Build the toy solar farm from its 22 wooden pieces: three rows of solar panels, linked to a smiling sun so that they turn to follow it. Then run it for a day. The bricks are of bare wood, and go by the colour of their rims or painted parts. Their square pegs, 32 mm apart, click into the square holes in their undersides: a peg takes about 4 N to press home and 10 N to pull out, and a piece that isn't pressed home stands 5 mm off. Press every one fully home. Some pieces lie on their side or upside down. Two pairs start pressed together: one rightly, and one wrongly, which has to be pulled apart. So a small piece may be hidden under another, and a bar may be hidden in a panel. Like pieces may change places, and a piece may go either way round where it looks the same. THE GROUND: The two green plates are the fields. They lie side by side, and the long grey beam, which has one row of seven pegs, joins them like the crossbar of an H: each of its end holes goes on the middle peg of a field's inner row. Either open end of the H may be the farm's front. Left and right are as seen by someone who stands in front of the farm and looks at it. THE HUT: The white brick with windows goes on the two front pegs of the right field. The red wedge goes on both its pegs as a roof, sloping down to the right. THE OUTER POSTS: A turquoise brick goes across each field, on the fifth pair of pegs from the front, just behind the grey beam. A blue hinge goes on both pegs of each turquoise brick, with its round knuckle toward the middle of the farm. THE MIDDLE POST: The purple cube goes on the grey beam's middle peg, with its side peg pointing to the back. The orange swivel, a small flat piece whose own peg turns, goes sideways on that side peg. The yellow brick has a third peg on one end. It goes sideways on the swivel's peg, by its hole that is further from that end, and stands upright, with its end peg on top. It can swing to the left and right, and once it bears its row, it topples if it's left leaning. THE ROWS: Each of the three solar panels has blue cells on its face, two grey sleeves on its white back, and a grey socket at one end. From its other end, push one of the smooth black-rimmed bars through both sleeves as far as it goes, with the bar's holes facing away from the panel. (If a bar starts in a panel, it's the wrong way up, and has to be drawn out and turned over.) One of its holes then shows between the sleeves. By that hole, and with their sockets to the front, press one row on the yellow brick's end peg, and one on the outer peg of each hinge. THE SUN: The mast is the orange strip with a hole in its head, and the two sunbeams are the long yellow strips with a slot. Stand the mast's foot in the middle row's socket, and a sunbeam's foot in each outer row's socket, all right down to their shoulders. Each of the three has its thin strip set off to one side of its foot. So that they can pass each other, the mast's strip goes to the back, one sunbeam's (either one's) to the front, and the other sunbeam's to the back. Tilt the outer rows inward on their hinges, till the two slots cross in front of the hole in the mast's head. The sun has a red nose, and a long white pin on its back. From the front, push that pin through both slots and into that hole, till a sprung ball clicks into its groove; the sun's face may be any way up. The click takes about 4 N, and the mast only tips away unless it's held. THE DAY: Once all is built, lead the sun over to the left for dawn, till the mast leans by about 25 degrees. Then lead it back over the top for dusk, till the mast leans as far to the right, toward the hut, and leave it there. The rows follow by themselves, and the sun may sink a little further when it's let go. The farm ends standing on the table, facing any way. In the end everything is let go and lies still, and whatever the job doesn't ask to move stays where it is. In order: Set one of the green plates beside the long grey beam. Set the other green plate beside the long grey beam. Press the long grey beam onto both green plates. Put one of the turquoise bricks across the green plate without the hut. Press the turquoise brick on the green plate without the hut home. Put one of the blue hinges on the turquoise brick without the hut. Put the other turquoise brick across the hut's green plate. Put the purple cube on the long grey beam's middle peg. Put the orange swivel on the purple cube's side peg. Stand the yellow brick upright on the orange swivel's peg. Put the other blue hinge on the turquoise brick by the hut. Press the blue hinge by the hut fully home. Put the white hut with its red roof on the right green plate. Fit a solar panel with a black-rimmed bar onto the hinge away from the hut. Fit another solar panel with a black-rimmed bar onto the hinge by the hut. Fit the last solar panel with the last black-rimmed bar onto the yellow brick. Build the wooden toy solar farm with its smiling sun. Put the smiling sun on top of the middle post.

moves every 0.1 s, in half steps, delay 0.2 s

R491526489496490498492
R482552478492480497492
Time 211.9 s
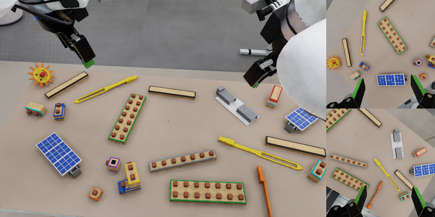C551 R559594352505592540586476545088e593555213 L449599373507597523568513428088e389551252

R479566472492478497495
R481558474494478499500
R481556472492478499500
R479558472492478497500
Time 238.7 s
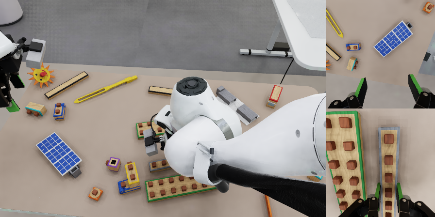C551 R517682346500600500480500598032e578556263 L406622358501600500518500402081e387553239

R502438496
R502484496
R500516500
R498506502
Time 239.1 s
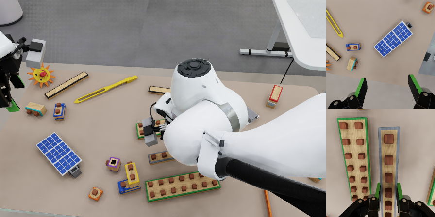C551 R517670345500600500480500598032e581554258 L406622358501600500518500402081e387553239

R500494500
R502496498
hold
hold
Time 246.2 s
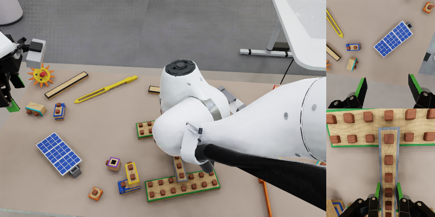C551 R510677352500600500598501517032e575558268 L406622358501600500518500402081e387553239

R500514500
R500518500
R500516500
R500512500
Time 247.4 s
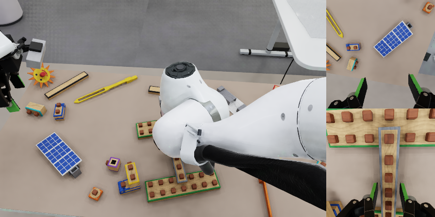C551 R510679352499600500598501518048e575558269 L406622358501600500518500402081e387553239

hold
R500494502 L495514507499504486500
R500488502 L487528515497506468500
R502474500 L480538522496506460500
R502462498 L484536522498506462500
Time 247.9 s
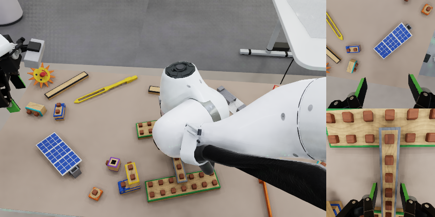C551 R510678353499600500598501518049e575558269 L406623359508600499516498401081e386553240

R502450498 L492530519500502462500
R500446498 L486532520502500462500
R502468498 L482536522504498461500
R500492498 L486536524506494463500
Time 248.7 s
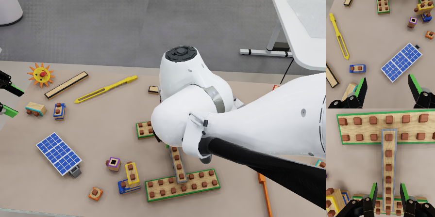C551 R510668353500600500598500518049e577556265 L398638367560580506517494402081e379552250

L483538526513480471500
L481538526513476473500
L482540524514472476500
L481540526512470481500
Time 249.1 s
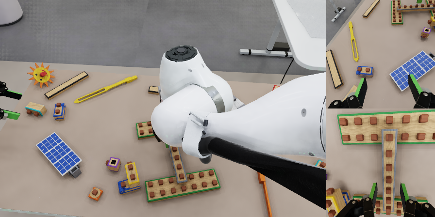C551 R510668353499600500598501518049e577556265 L393645372574563522530498405081e377552254

L483540526511468485500
L481538526511468487500
L481538526509466489500
L481540526507464491500
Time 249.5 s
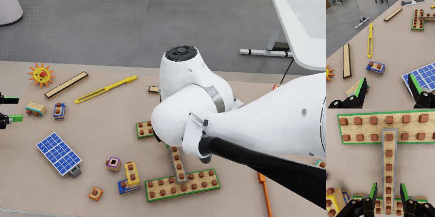C551 R510667353499600500598501518049e577556265 L389653377574550544551500414081e376552257

L481540526504462496500
L481540526502462498500
L481538526500462502500
L483538526498462502500
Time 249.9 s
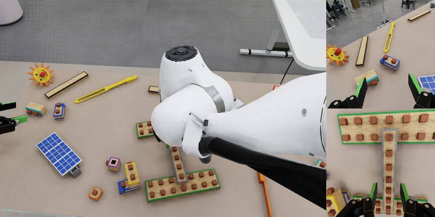C551 R510667353499600500598501518049e577556265 L384661382562544565573499432081e376552260

L484536524496466504500
L486530522494472505500
L490522519496478502500
L496514521498486502500
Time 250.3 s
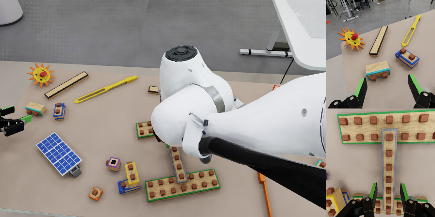C551 R510667353499600500598501518049e577556265 L379669386542547578588499453081e379551265

L498514516498492502500
L500512516498494502500
L502510516498494500500
L501510514498494500500
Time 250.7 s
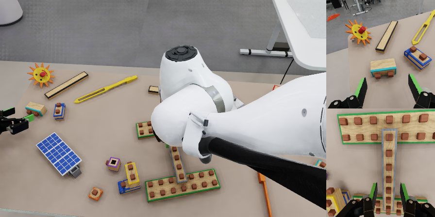C551 R510667353499600500598501518049e577556265 L378673389533549581593500462081e381552270

L499510514498494502500
L499510514
L501506510
L501502506
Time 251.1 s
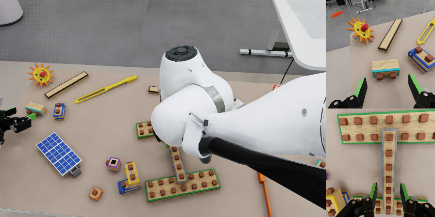C551 R510667353499600500598501518049e577556265 L378675391529550582594500466081e383552273

hold
hold
L506514523500498498500
L512530543
L517536549
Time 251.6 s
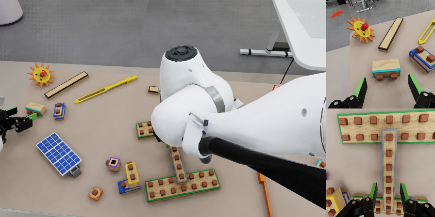C551 R510667353499600500598501518049e577556265 L378676392529550582594500467081e384552276

L514526539
L504506522
L504506516
L505506512
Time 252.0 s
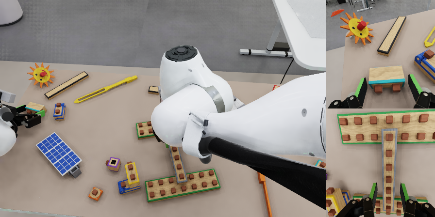C551 R510667353499600500598501518049e577556265 L380681400528550582595499468081e389555287

L505506510
L503502506500500500491
L502500504500500500491
L502500504500500500460
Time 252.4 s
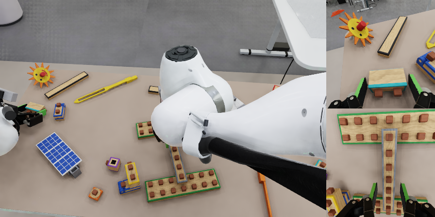C551 R510667353499600500598501518049e577556265 L381682402528550582595499468080e390556289

L502502504500500500460
L502502502500500500460
L500502502500500500460
L500494500500500500460
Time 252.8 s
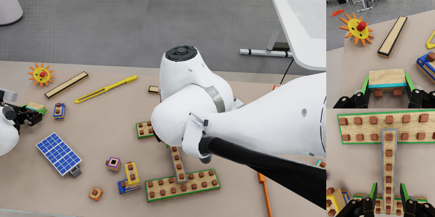C551 R510667353499600500598501518049e577556265 L381682402528550582595499468065e390556289

L500486500500500500460
L500448500
L500416500
L500438498
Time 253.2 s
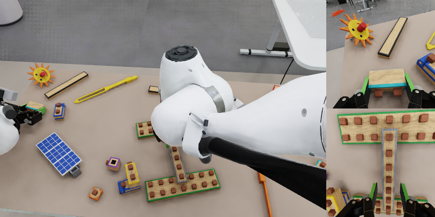C551 R510667353499600500598501518049e577556265 L381680402528550582595499468065e389555287

L500486496
L504516498
hold
L498492500
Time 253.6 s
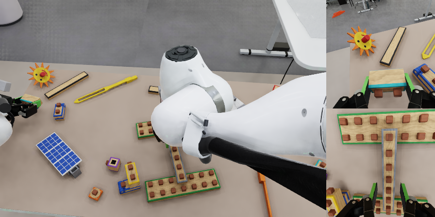C551 R510667353499600500598501518049e577556265 L381671402528551582595499468065e386553279

L498496498
hold
hold
hold
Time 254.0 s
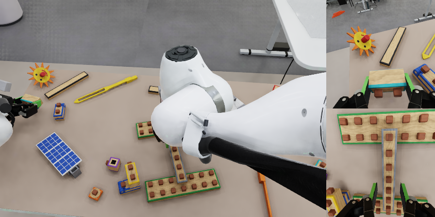C551 R510667353499600500598501518049e578556265 L381671402528550582595499468065e386553279

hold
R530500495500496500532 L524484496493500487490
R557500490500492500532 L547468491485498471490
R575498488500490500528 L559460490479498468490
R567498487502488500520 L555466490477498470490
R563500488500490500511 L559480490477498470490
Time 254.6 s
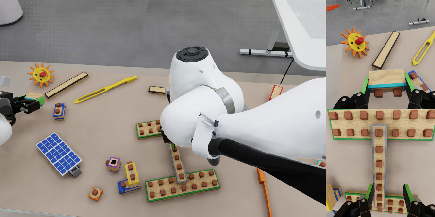C551 R518667351500600499597500522065e580555262 L387667401534551579594484470065e385552275

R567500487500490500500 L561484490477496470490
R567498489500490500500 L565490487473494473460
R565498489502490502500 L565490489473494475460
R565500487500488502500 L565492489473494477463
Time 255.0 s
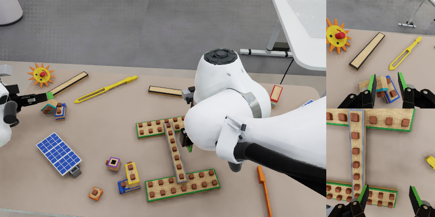C551 R533667349500600499595500530080e585553255 L400662399544555571588458478041e384551271

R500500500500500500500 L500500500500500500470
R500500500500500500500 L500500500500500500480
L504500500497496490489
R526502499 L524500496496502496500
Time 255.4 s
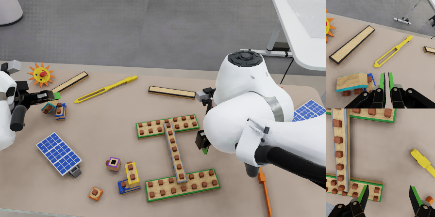C551 R540667347499600500594501534080e589551249 L407661398548558566584448484006e384551270

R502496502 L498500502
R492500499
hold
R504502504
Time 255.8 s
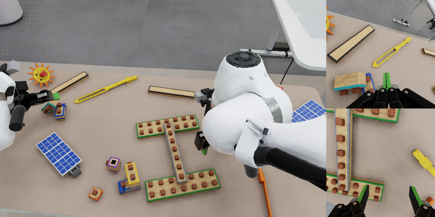C551 R541667347500600500594500535080e588551249 L409660397549557566583445486000e384551269

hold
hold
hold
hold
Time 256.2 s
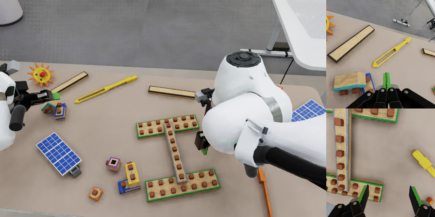C551 R541667347500600500594501535080e588551250 L409660397549557566583445486000e384551269

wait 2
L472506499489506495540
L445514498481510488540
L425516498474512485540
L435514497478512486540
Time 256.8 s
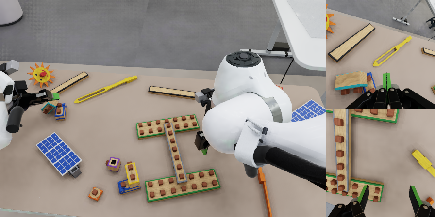C551 R541667347500600500594500535080e588552250 L406661398552559562581443487006e384551271

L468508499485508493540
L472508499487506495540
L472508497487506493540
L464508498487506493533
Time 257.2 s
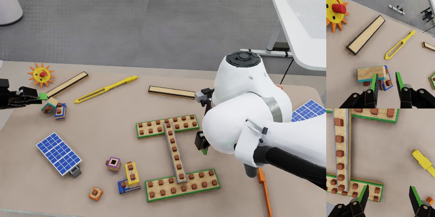C551 R541667347500600500594500535080e588552250 L395664397561562550575435490043e384552276

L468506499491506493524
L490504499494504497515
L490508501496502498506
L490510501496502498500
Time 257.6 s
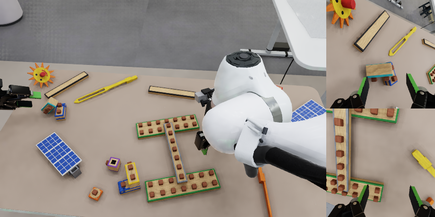C551 R541667347500600500594500535080e588552250 L389665397565562544572431492078e385554281

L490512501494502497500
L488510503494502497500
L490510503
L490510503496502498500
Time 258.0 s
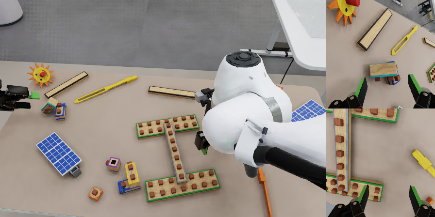C551 R541667347500600500594500535080e588552250 L387668398567562541570429493081e386555286

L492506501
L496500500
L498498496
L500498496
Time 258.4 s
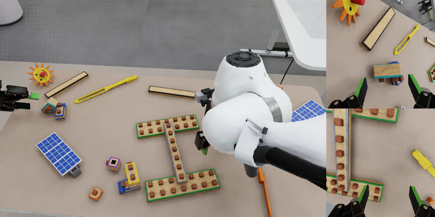C551 R541667347500600500594500535080e588552250 L386669399568563539570429494081e387556289

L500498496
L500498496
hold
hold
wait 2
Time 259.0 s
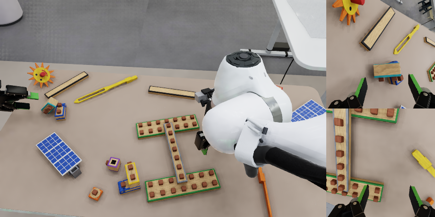C551 R541667347500600500594500535080e588552250 L386669398568563539570428494081e387556290

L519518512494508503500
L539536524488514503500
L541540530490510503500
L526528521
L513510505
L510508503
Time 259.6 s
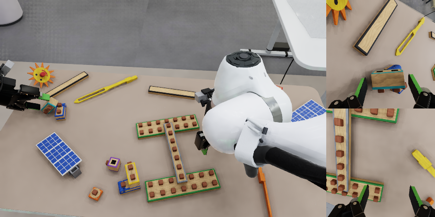C551 R541667347500600500594500535080e588552250 L393675402569566530571430493081e391559297

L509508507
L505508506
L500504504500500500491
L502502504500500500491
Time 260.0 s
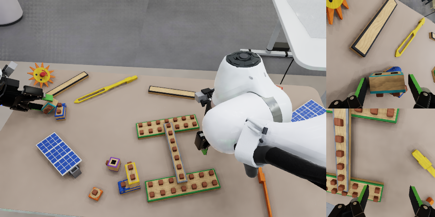C551 R541667347500600500594500535080e588552250 L395677402569566531571429493081e391560298

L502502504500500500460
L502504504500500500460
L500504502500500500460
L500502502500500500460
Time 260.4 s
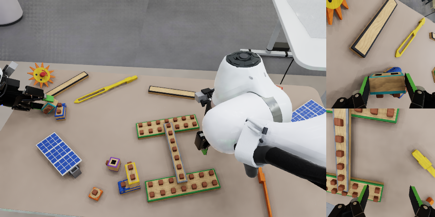C551 R541667347500600500594500535080e588552250 L395677403569566531571429493067e392560298

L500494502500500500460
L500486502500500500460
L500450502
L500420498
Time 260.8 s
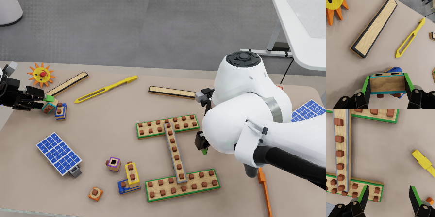C551 R541667347500600500594500535080e588552250 L395676403569566531571430493064e391559297

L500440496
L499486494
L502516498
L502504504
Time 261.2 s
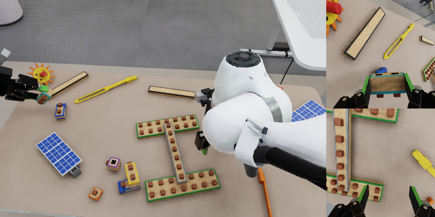C551 R541667347500600500594500535080e588552250 L395665403569566531571429493064e389556290

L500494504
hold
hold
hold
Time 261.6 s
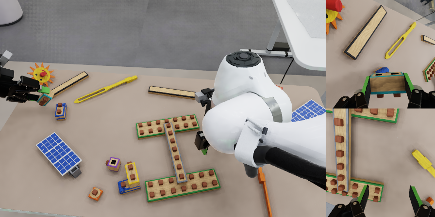C551 R541667347500600500594500535080e589551249 L395666403569566531571430493064e389556291

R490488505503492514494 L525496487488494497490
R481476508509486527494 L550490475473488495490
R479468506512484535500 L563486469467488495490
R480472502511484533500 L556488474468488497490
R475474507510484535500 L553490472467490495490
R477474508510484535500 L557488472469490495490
